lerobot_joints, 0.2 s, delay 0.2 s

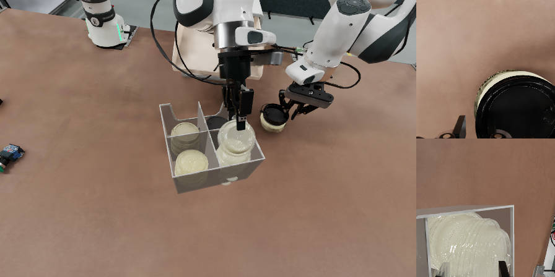R joints 60 42 -15 -83 -17 155 -45, 593 84 181, 54 21 -82, 77 28 58, 49. L joints 1 11 -29 -142 14 150 -26, 419 298 66, 1 1 -100, -24 -97 -2, 24. Camera 932 5 567, -59 2 -81, -9 99 9
{"right_j1.pos": 59.9, "right_j2.pos": 41.8, "right_j3.pos": -15.5, "right_j4.pos": -83.4, "right_j5.pos": -17.2, "right_j6.pos": 155.1, "right_j7.pos": -44.7, "right_grip.pos": 55, "left_j1.pos": 0.7, "left_j2.pos": 10.9, "left_j3.pos": -29.4, "left_j4.pos": -141.6, "left_j5.pos": 14.4, "left_j6.pos": 150.5, "left_j7.pos": -25.7, "left_grip.pos": 27}

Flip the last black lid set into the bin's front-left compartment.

{"right_j1.pos": 60.2, "right_j2.pos": 41.7, "right_j3.pos": -15.8, "right_j4.pos": -83.1, "right_j5.pos": -18.1, "right_j6.pos": 154.8, "right_j7.pos": -44.0, "right_grip.pos": 69, "left_j1.pos": 0.8, "left_j2.pos": 12.7, "left_j3.pos": -29.2, "left_j4.pos": -140.8, "left_j5.pos": 14.7, "left_j6.pos": 151.2, "left_j7.pos": -25.5, "left_grip.pos": 0}
